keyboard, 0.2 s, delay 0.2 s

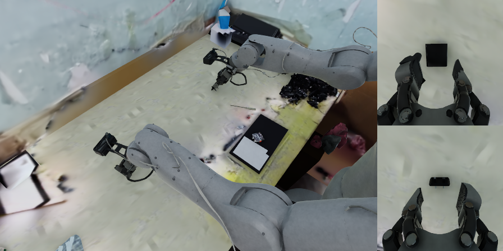R 140 706 757, -40 88 24, 53 0 85, 65. L -215 706 336, -45 87 20, 42 0 91, 53. Camera 754, 0 81 58, 100 0 0

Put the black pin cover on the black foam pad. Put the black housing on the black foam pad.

-
